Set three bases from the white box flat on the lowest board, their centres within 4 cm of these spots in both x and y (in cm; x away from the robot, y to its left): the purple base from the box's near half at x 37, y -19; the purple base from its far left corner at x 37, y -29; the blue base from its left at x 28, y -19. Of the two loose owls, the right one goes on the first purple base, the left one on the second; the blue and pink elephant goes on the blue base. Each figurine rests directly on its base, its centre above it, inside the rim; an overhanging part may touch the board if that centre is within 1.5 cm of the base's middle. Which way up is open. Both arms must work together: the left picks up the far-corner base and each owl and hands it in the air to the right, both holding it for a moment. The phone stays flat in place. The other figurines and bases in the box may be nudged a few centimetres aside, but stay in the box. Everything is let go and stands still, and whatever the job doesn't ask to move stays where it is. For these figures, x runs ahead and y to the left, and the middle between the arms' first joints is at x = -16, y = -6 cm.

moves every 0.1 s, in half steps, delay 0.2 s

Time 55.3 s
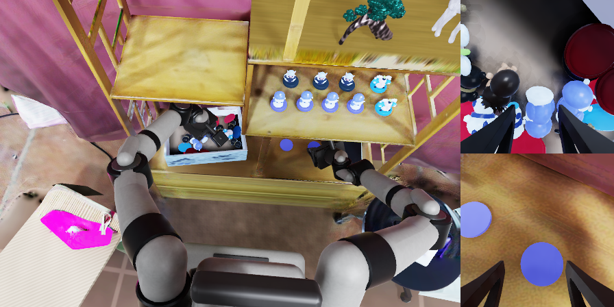C566 R576776378467571562589502545056e602680288 L479781390502600498431500428034e446685320

R490474457497486514495 L496500502500498500492
R486476455498484518495 L496500502500498500492
R486478453498484518492 L496500502500498500492
R486480453495484516492 L496498502500498500495
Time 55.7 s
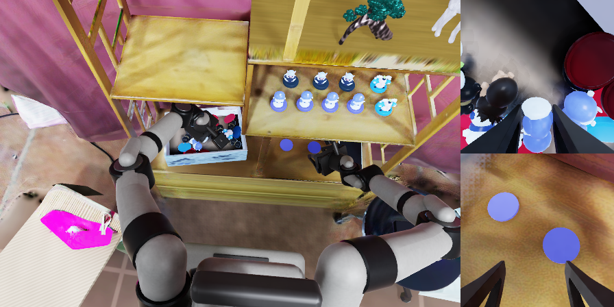C566 R573772370454568557584512554052e605675284 L479782389502600498430500428028e447686320

R484480453495484516493 L496490502500500500495
R482476455498484518500 L496482502500500500506
R482478453498484518500 L500462500502502498500
R484480453495484516500 L500442500504506496500
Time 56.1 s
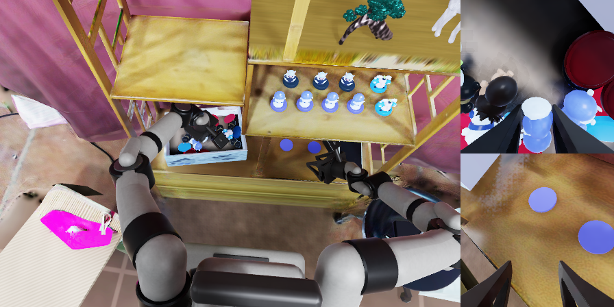C566 R568768361439563547574524563042e607672279 L479782389502600497431500428028e445684320

R484480453495482516500 L498424504509514493500
R482478453497482516500 L492420505513520491500
R494486472499492510500 L494452501509514493500
R491488471499490510500 L498456496509514491500e466480481
